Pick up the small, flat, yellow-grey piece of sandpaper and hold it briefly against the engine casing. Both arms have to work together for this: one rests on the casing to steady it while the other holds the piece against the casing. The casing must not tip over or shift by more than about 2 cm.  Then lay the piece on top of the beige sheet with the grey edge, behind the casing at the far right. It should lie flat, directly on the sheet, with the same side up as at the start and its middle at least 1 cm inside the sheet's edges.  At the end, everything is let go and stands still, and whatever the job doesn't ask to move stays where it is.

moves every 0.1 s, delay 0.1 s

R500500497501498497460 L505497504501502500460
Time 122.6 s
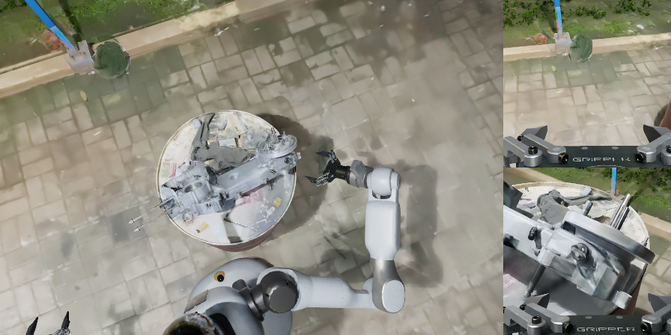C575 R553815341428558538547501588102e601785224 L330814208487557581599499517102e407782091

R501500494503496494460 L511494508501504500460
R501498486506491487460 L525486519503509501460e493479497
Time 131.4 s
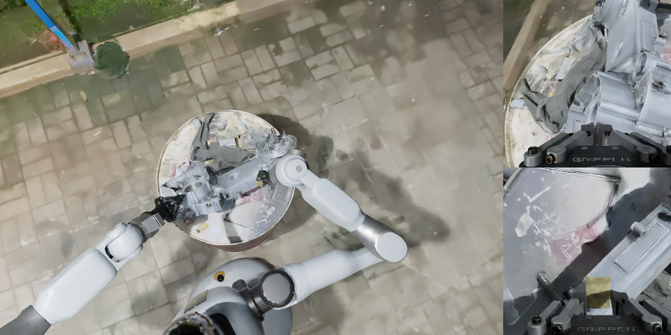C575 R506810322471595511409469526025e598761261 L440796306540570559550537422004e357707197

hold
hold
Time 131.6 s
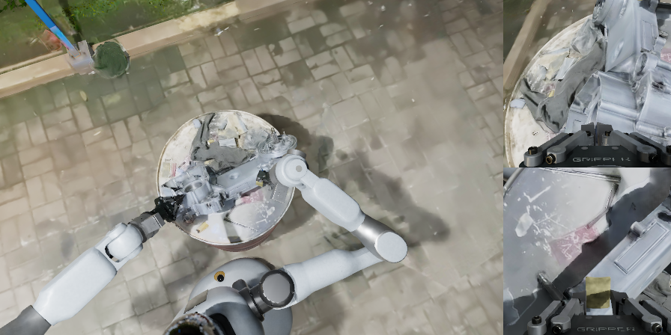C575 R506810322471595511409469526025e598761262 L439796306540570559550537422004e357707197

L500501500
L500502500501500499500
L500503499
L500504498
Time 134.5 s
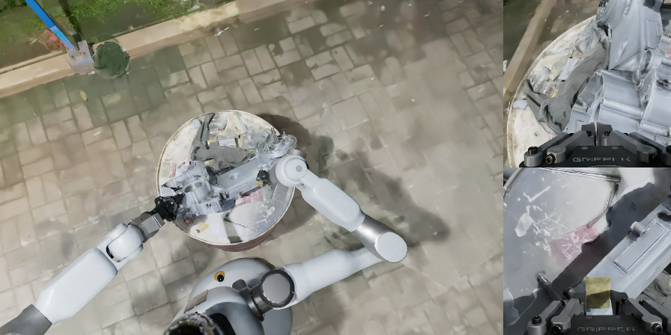C575 R506810322471595511409469526025e598761262 L439798307541568561551538423003e358707198

R500504499
R501503499
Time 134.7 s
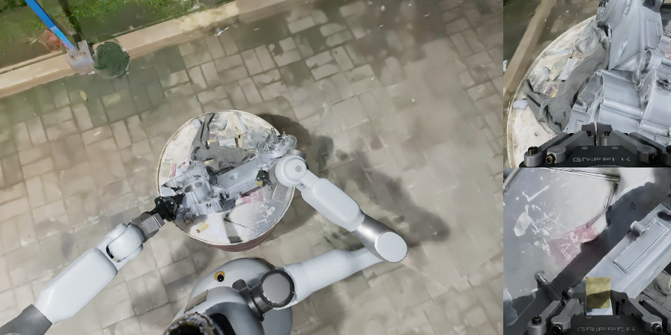C575 R506811322470595511409469526025e598761262 L439798307541568561551538423003e358707198

R501503500e499507502
R502503499e499508503
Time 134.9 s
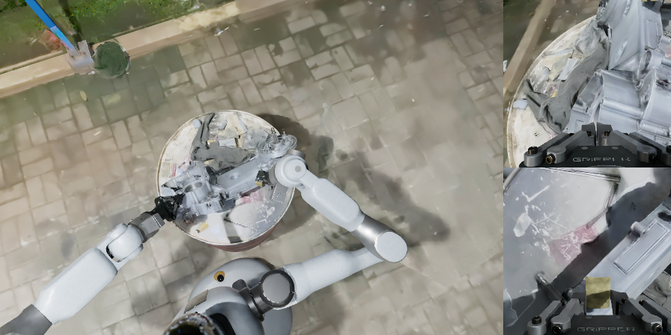C575 R506811322471595511409469526025e598761262 L439798307541568561551538423003e358707198

R499501500
R499501500
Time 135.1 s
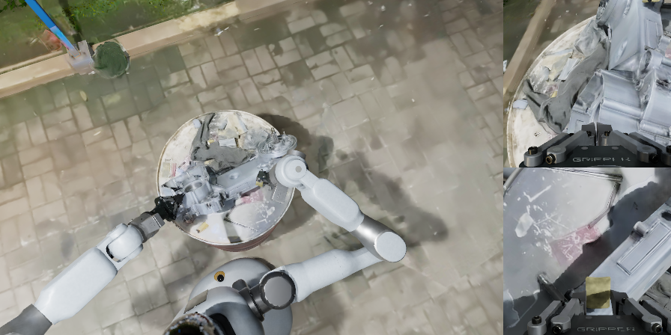C575 R506812322471595511409469526025e598763262 L439798307541568561551538423003e358707198

R500502500
R500500500
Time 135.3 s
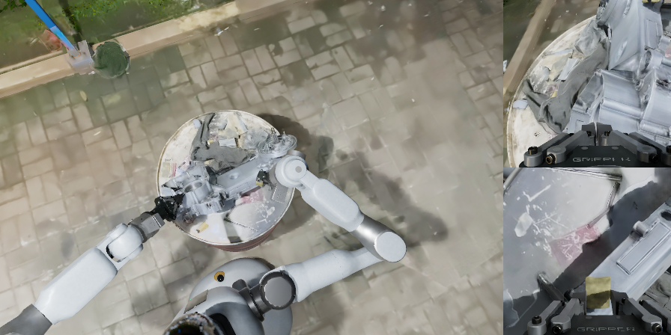C575 R506812322471595511409469526025e598763262 L439798307541568561551538423003e358707198

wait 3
R500501500
R500502500
hold
hold
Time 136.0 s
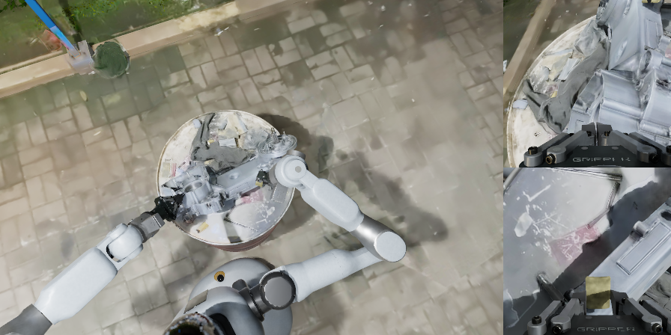C575 R506812322471595511409469526025e598763262 L439798307541568561551538423003e358707198

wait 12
R499493501502501503500
R499487501503501506500
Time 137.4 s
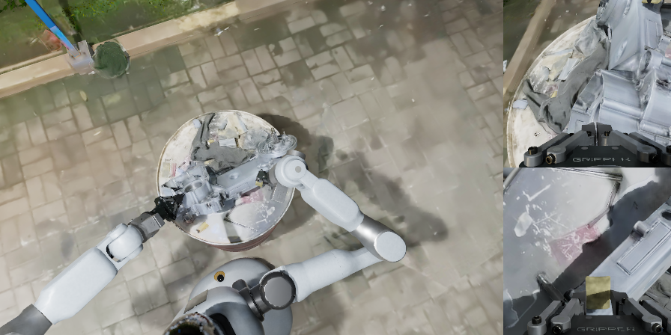C575 R506812322470595511409468526025e599763261 L439798307541568561551538423003e358707198

R494475515505501510500 L500497498
R489467528507500513500 L499493498
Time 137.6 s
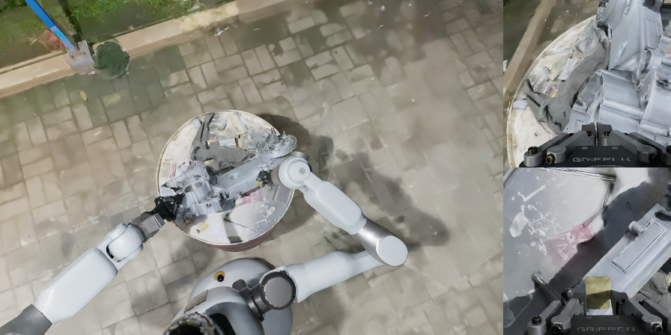C575 R505809323465593513411463526025e599763259 L439798307541568561551538423003e358707198

R484473546506497511500 L497484495
R481483557504495507500 L496475494
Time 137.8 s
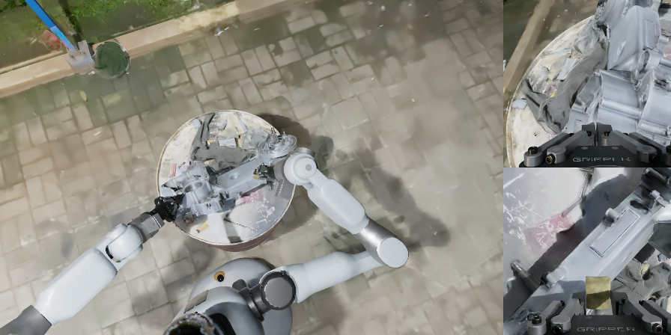C575 R502803330457589517414454522025e599763260 L439797306541569560551538423003e358706197

R478489561502494505500 L492470491503500498500
R478491562501494505500 L489472486504500497500
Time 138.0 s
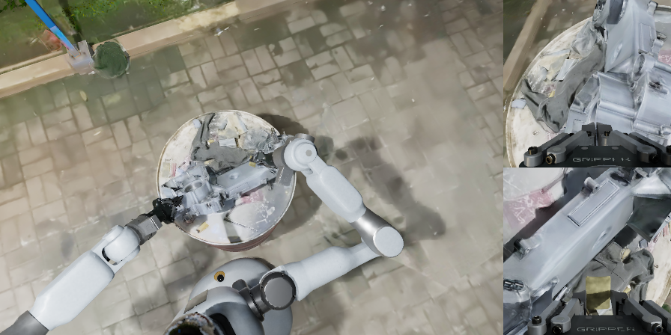C575 R498800341453586517415450517025e595763268 L438793304541569560551537422003e357706193

R478492563501494504500 L486478480504500496540
R479493563502495503500 L487481478504500496540
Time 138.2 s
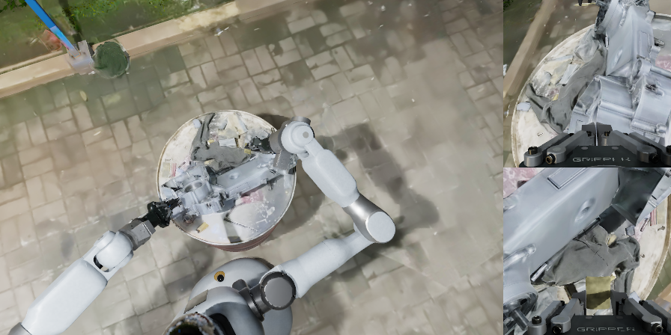C575 R494799353449585516416448512025e590763278 L436789300543566561551538423008e355707185

R479503561499501499500e462488546 L487484477504500495540
R480512559495506495500e455483546 L487485477504501495526
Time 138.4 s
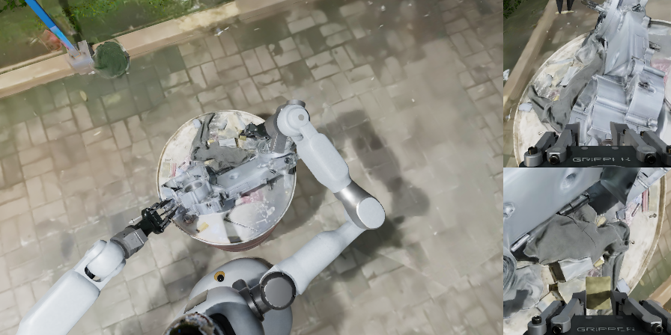C575 R490799366448584515416447509025e583762287 L433786295545564562552538424039e351710177

R485522548493513488500 L489488481503501496515
R489530537492519483500 L491488486503500497506
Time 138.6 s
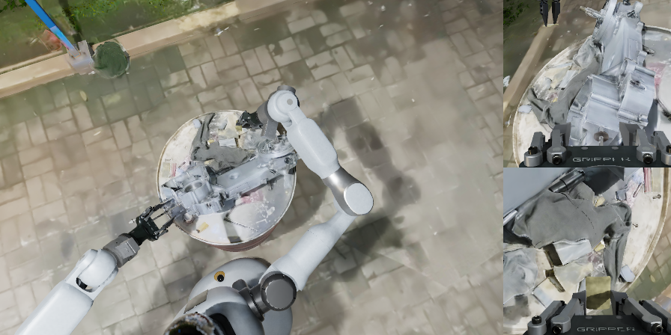C575 R486803377455588514414453517025e574759296 L431784290548561563553537424056e348714169

R489534527493521482500 L494490491503500498500
R489534525495521482500e448482528 L495492495
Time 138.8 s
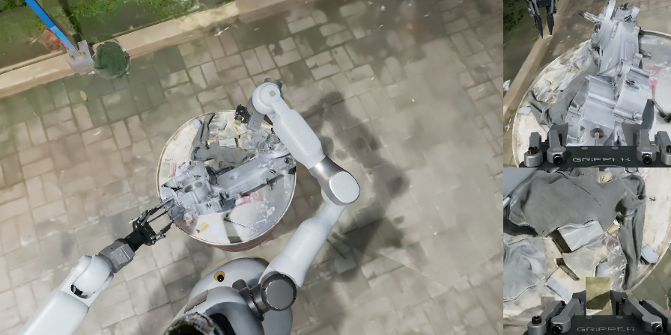C575 R485808382465593514412462529025e566757302 L430783287549560563553537424059e347717165

R490536523496522482500e444481525 L496495499
R492534525498523481500 L497495502
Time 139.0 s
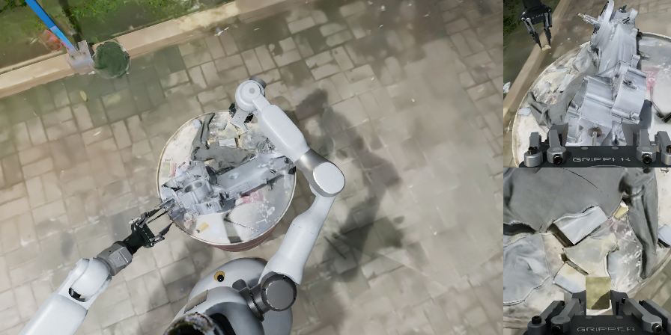C575 R483818388484598515415479548025e553754309 L429782286550559564553537424059e347719163

R492536524500521481500 L498496502
R492540523501521482500 L498495502
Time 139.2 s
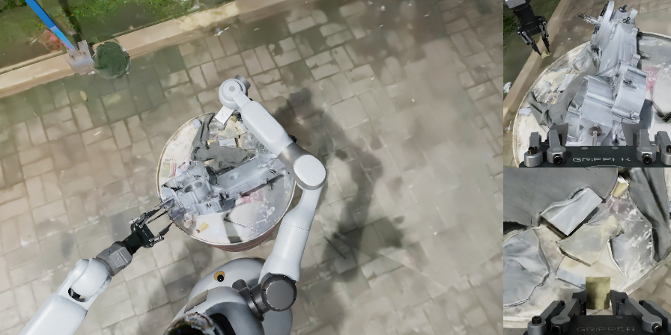C575 R482825394500599516422490561025e540752313 L429782286550559564553537424059e347719162

R494540517501514489500e442504509 L498495503
R495537511501508494500e460504504 L497495503e503496497
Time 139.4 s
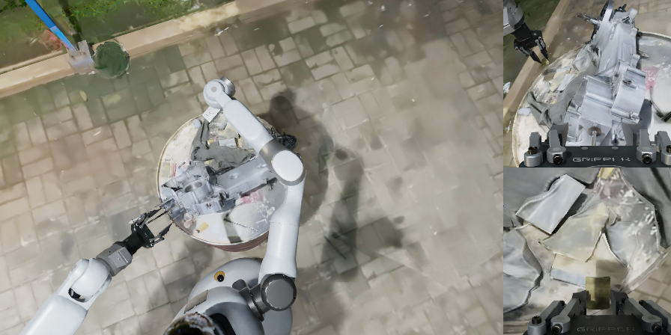C575 R480834397513598515429498571025e527754316 L429782285550559564553537424059e347719162

R504523509501504496500 L498496503e503496498
R498515504 L499498502
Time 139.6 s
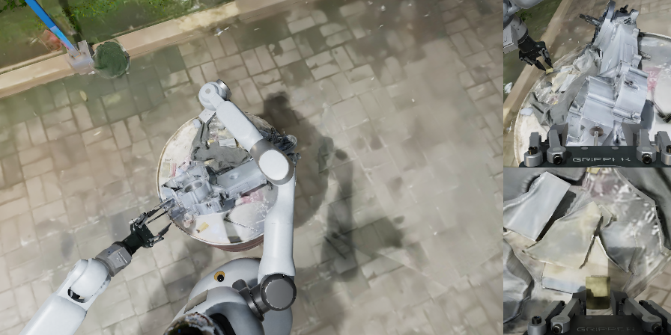C575 R480841400518597515433500574025e521755317 L428781286549559564553538424059e347718162

R498506502
R498501500
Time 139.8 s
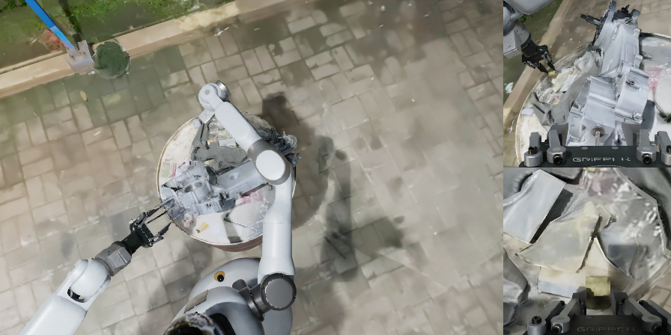C575 R480843400518597515433501574025e519756317 L428781286549559564553538424059e347718162

R497499500
R497499500
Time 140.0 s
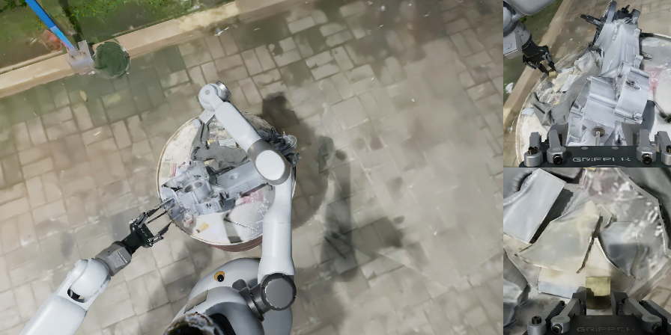C575 R480844400518597515433501574025e519756317 L428781286549559564553538425059e347718162

R497499501
R498499500
R498499500
Re497495500
hold
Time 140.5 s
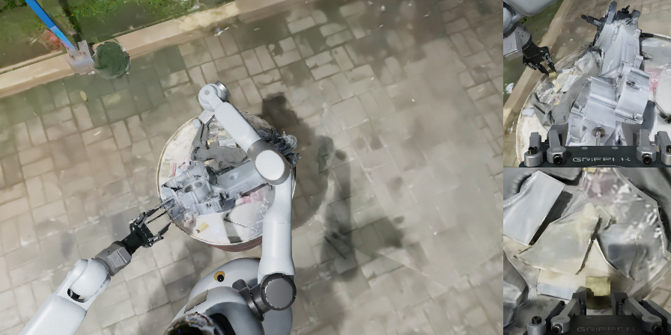C575 R480844400518597515433501574025e519756317 L428781286549558564553538425059e347718162

R501498502
hold
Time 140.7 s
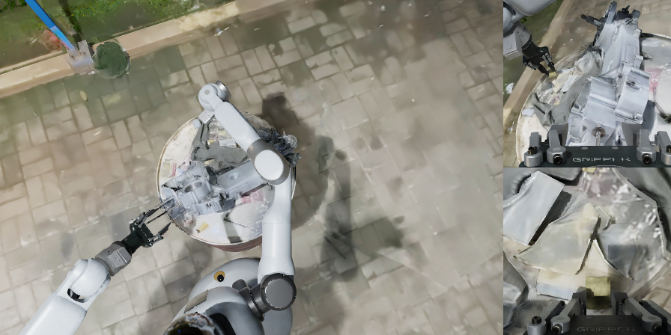C575 R480843400518597515433501574025e519755317 L428781286549558564553538425059e347718162

hold
hold
